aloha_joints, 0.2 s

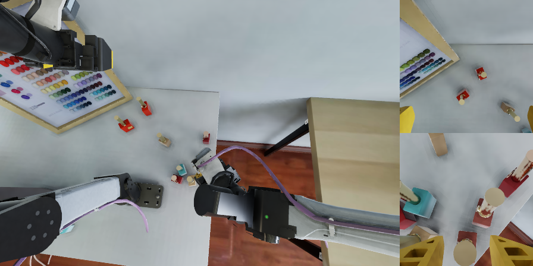R joints 86 54 21 -21 28 32, 93 -3 74, 51 49 -71, 70 -72 0, 35. L joints 12 77 97 -84 5 11, 273 274 302, 44 1 -90, 0 -100 -1, 93. Camera 29 -21 606, 31 9 -95, 10 -99 -6
[0.214, 1.352, 1.692, -1.461, 0.088, 0.187, 1.00, 1.510, 0.937, 0.368, -0.364, 0.497, 0.565, 0.37]

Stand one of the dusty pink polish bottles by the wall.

[0.214, 1.352, 1.692, -1.461, 0.088, 0.187, 1.00, 1.508, 0.945, 0.368, -0.357, 0.480, 0.558, 0.37]
